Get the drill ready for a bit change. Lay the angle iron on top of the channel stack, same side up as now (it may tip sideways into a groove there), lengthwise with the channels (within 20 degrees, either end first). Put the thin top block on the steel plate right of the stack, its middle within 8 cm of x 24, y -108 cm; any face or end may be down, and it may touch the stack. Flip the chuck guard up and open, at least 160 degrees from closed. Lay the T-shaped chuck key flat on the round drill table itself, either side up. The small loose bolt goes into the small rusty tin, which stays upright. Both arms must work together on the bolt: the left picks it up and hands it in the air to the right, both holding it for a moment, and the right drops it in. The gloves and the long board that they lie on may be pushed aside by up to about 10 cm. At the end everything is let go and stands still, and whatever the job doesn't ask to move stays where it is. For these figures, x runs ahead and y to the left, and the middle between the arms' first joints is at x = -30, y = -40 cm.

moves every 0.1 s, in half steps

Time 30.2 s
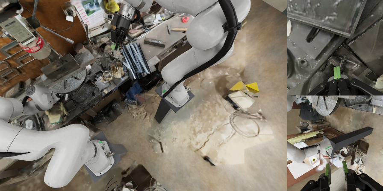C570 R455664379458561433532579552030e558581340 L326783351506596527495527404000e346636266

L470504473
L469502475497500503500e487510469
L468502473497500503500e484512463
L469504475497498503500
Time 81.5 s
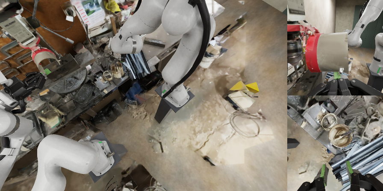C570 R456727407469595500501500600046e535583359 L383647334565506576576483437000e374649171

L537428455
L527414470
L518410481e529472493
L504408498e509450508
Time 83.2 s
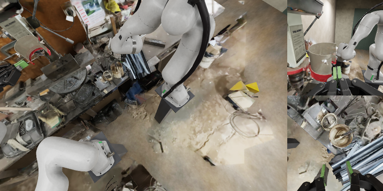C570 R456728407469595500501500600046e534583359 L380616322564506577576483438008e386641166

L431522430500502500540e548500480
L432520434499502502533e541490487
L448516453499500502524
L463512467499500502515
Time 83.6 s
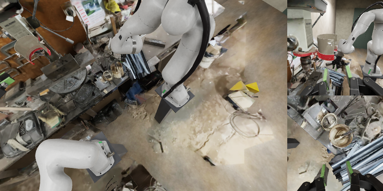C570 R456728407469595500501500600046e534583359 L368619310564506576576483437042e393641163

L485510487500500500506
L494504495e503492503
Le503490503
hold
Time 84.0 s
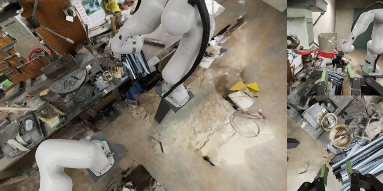C570 R456728407469595500501500600046e534583359 L366620309564506576576483437045e394641163

hold
hold
hold
hold
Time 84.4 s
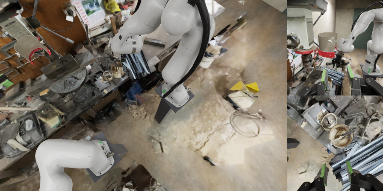C570 R456728407469595500501500600046e534583359 L366620309564506576576483437045e394641163

hold
hold
hold
hold
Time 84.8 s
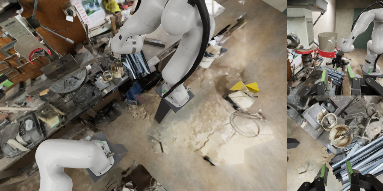C570 R456728407469595500501500600046e534583359 L366620309564506576576483437045e394640163

hold
hold
hold
hold
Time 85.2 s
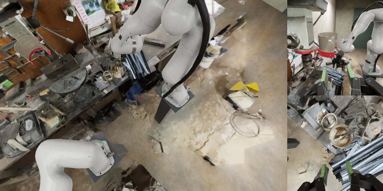C570 R456728407469595500501500600046e534583359 L366620308564506576576483437045e394640163

done
